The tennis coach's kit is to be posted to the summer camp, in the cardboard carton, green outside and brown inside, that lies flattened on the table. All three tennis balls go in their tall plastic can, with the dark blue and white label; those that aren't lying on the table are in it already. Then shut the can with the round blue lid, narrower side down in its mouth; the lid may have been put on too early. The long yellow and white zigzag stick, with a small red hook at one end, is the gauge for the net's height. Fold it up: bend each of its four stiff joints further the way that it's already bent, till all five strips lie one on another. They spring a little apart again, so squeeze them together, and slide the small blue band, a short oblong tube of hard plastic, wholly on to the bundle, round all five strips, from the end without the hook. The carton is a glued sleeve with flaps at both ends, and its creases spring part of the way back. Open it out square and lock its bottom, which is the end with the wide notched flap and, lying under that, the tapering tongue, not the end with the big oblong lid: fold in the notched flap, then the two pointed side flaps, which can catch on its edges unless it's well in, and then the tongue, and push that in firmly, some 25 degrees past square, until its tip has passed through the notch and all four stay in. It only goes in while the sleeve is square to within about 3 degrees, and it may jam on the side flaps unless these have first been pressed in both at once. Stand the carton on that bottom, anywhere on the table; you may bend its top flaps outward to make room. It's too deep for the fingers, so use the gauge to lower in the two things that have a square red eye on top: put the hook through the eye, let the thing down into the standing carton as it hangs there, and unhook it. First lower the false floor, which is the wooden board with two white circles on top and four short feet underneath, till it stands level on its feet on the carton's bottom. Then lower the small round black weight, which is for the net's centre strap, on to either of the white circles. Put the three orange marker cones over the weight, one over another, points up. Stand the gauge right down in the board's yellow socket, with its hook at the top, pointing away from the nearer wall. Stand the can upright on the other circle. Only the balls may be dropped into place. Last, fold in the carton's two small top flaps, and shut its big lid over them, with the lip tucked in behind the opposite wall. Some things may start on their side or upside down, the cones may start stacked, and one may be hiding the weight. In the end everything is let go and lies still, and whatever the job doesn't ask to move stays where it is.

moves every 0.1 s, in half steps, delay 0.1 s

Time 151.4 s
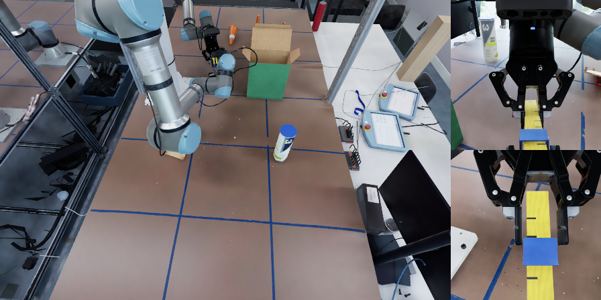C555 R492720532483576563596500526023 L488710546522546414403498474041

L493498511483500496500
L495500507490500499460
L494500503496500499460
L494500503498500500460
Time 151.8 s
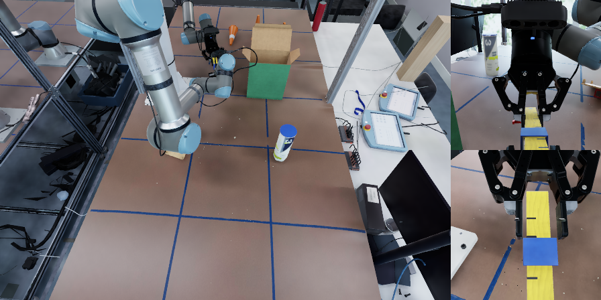C555 R492720532483576563596500526023 L488710547523539411403498474041

L494500501
L496500501500500500467
L500502500500500500477
L500502500500500500477
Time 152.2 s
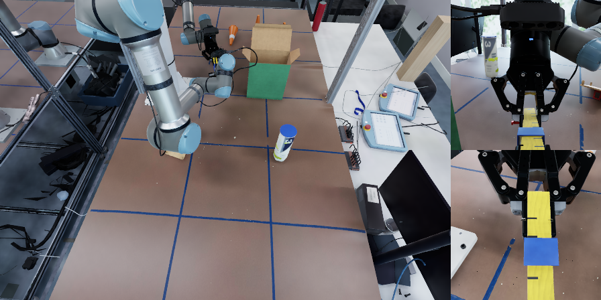C555 R492720532483576563597500526023 L488710547523538411403497474023

L500502500502500500477
hold
R500500500500500500527
R500500500500500500527
R503488490500500500527
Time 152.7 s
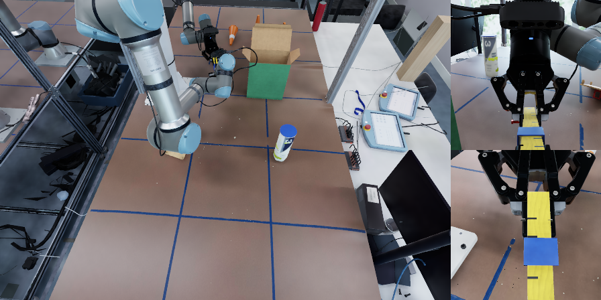C555 R492720532483576563597500526023 L488710547523539411403498474023

R506478481500500500527
R510458466497510504526
R516444452493522507512 L500496500
R517440445484544514500 L500496500
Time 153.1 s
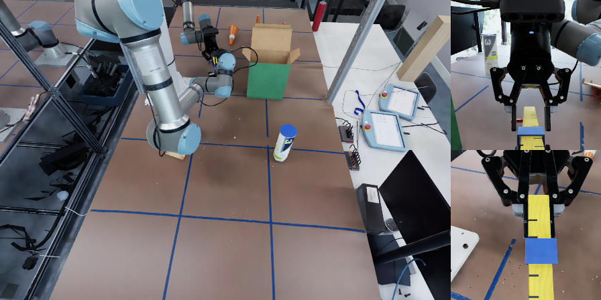C555 R492717530483576563597501525050 L488711547523540411403498474023

R516440439478564519500 L500496500
R508452434473580522500
R501466427469588524500
R488480423467594526500
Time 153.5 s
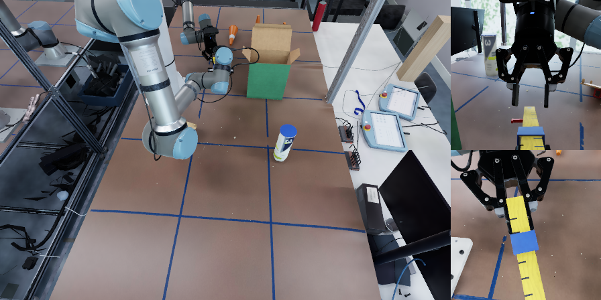C555 R494711523493581559599510497050 L487710547523539411403498474023

R479492418467596528500
R475498417467596528500
R473502415467598528500
R471502413465598527500 L504486498506500503490
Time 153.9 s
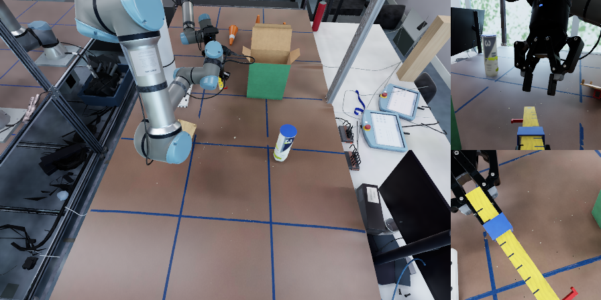C555 R491710513504588547588519457050 L487710547523539411403498474023

R471504413465598527500 L507472495513498506490
R470504411465598527500 L513444488526496511490
R470504411465596527500 L516418484538492515490
R468506411465596527495 L520398481549490520490
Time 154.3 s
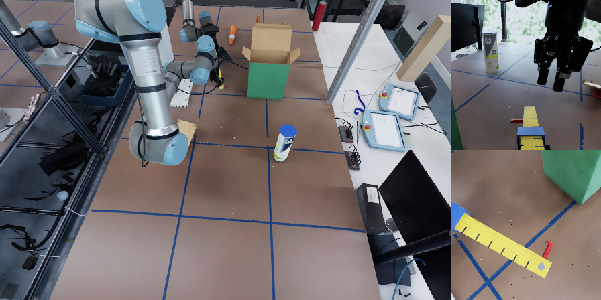C555 R488710503510595531561519423050 L488706546522546414404497473023

R469506413465596527495 L522384481555488521490
R467508416465598527495 L524376481557488523490
R467508418467598526490 L524370483559488523490
R465512418459592529500 L524368483560488525490
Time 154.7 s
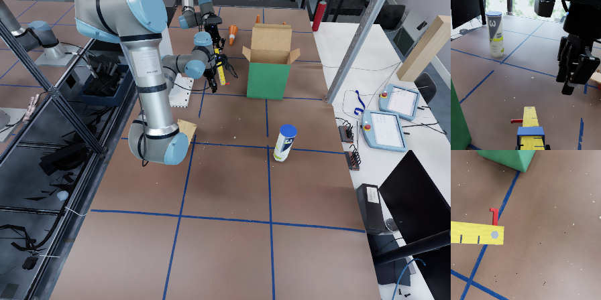C555 R484711492507599513524511403045 L491692543521566428405495468023

R463514418454584532500 L522366485560486525490
R463516420442572536500 L522364485560486525490
R463518420431562541500 L521364487560486525490
R461522420423552546500 L521362487562486524490
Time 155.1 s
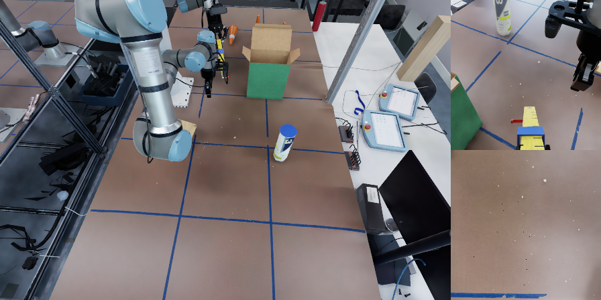C555 R480714483494599492490491401040 L495676540517584448408495462023

R462522422420548549500 L520362485562486524490
R460522423420546551500 L520360485562488524490
R458524425418544553500 L520360483562486524490
R458524427418544553500 L520364483557488523490
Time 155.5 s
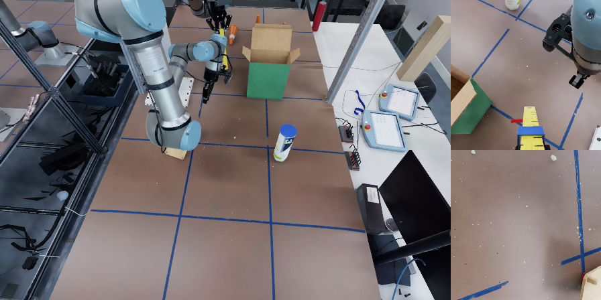C555 R475717473469588464477456413040 L497660537510595472410497456023

R459524431418544553500 L518370484555488523490
R460526437420542551500 L514390486545490518490
R460526443424542550500 L511410489536492515490
R459536445435536543500 L505438493524494511490
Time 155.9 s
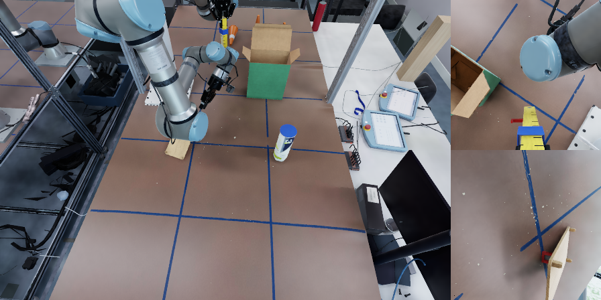C555 R470721465444562445477425438040 L500646535503600493413499451023

R455546445444530537500 L503462496515496506490
R460546455457524528500 L502478498508498503490
R465544462468516520500 L500488500
R475532475479510513500 L500494500
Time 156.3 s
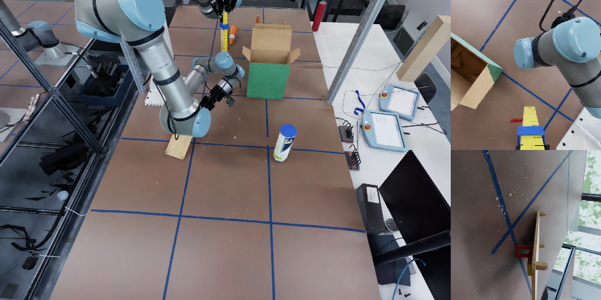C555 R465726459430541442483411459040 L500642535500600500413500450023

R482520486487506508500
R489512491493504505500
R493506495
R496502499
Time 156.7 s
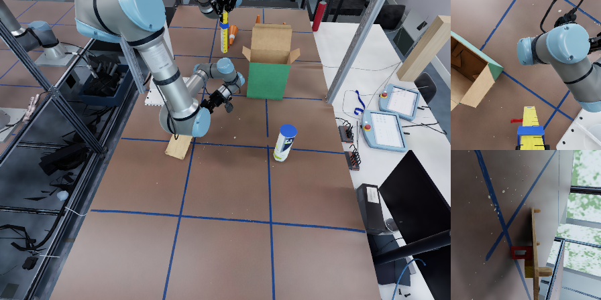C555 R463729457427535442485408464040 L500641535500600500413500450023

R498502498
hold
hold
hold
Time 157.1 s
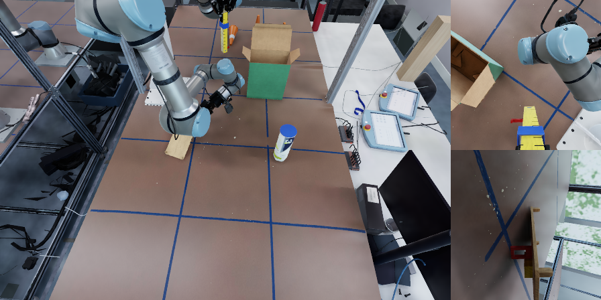C555 R462729457426535442485408464040 L500641535500600500413500450023

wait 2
R493502495
R484506488500498502500
R469512476
R457518465
R448522458
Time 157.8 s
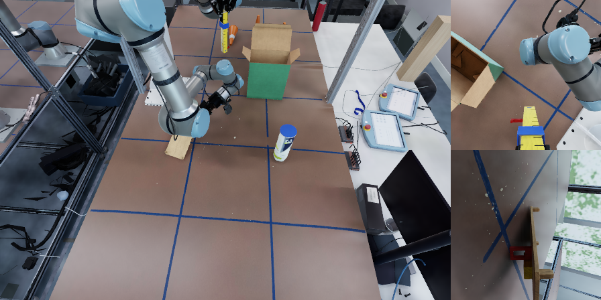C555 R460730455427534441486408464040 L500641535500600500413500450023

R444524455
R448522458
R457518465
R471512476
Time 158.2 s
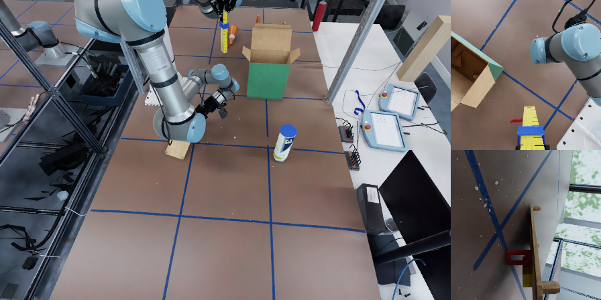C555 R454733450427534441486408464040 L500641535500600500413500450023

R482508484
R491504491500500500460
R496502497500500500460
R498502498500500500460
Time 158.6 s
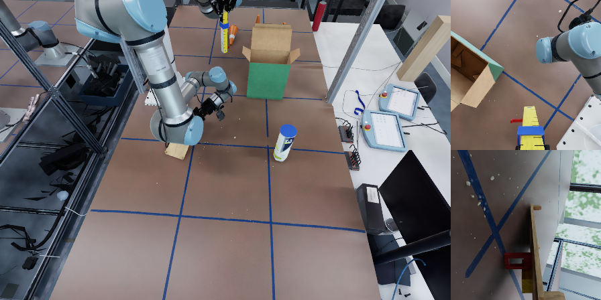C555 R452734448427534441486408464040 L500641535500600500413500450023

hold
R500500500500500500466
R500500500500500500481
R500500500500500500494
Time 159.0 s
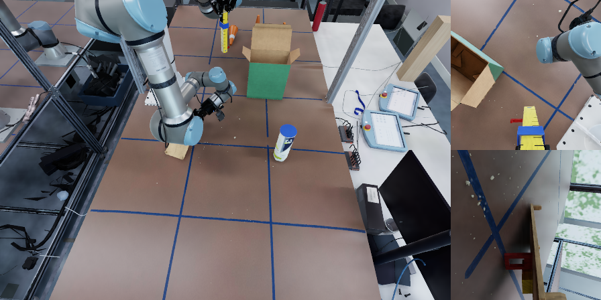C555 R452734448427534441486408464006 L500641535500600500413500450023

R500500500500500500494
R500486500500500500494
R500472500
R504448501505502493494
R508428503513502488494
R521404505529502476494
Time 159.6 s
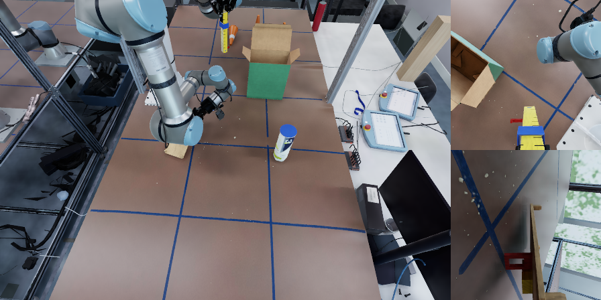C555 R451730448427535441485408463006 L500641535500600500413500450023

R527386509544504464494
R534382512557504454494
R538382515564506449494
R541388517570506447494
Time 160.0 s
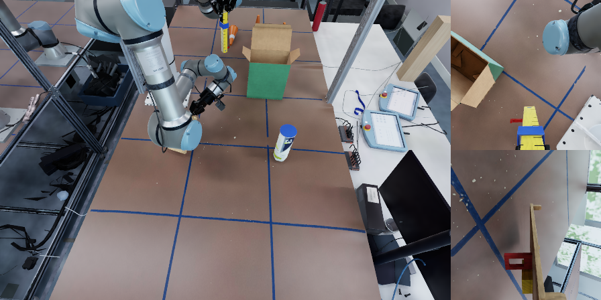C555 R455717450433556451472420447006 L500641535500600500413500450023

R543394519571506444494
R543404519571506442494
R543412521573506442494
R543428521573506442494
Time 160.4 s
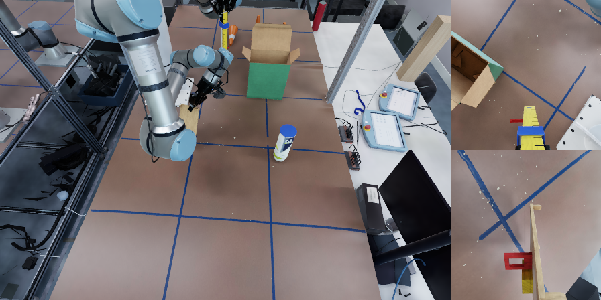C555 R460706452449581473455447428006 L500641535500600500413500450023

R543438521573506442494
R543454521573506442494
R543464523573506444494
R543480523573506444494
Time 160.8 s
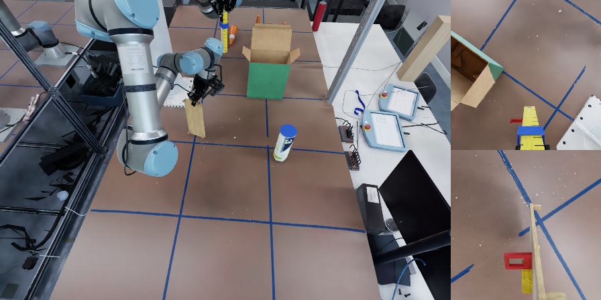C555 R465700454470595502444484418006 L500641535500600500413500450023

R543490521573506444494
R543502521573506442494
R543512519575506442494
R543514519577506440494 L498500486
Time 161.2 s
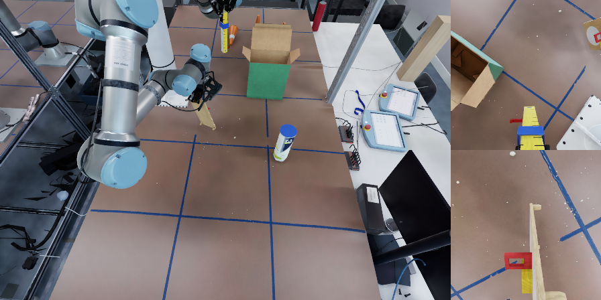C555 R470699457491595529443519420006 L500641535500600500413500450023

R542512517579506439494 L496500472
R544506516583508437494 L494500438500498500490
R544500514585508437494 L490498409
R544494512585508437494 L487498369500494500490
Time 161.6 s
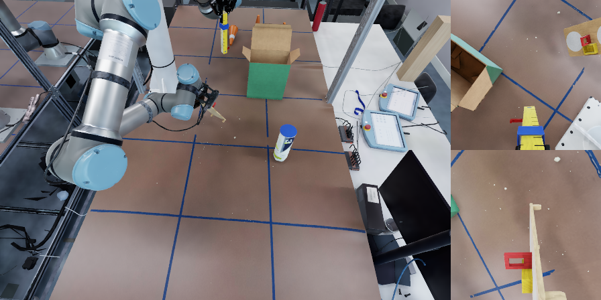C555 R475701460513582555451554431006 L500641530500600500414500450023

R542492511585508439494 L483496337500494500490
R541490509581508439494 L480496313500492500490
R539490507579508441494 L478496297500492500490
R539490509575506444494 L475496289500492500490
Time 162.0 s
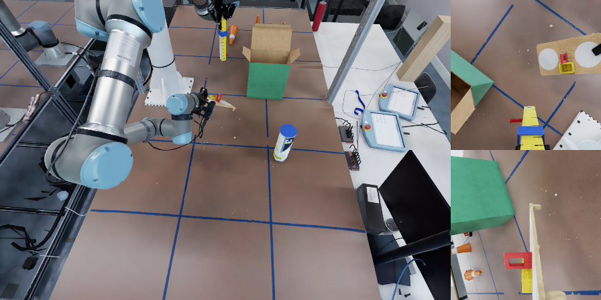C555 R480701462533553579468584457006 L498641511500600500415500447023

R539490509574506446494 L475496288500492500490
R535492508564506451494 L476496297500492500490
R531494506557506456494 L477496307500494500490
R525496505546506464494 L480502333500494500490
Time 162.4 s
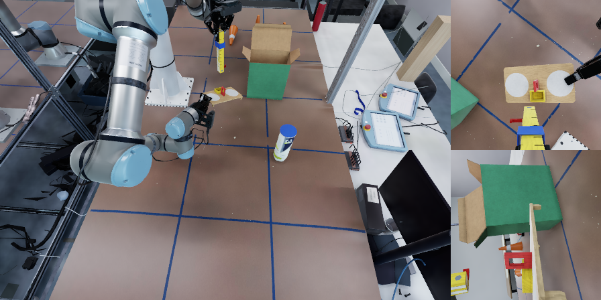C555 R485699464542519589488598485006 L495641485500600500417500445023

R521498503537504471494 L483508355
R514500502524504481494 L486528391
R508500501515502488494 L489546419
R506500499507502493494 L493552448
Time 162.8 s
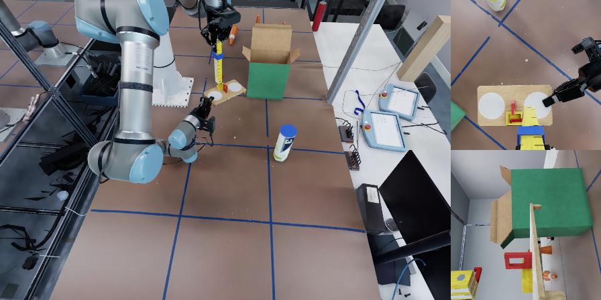C555 R487699464545502589499600499006 L493643469500600500418500443023

R502502500 L496552470
L498538484
L499526494
L500520498
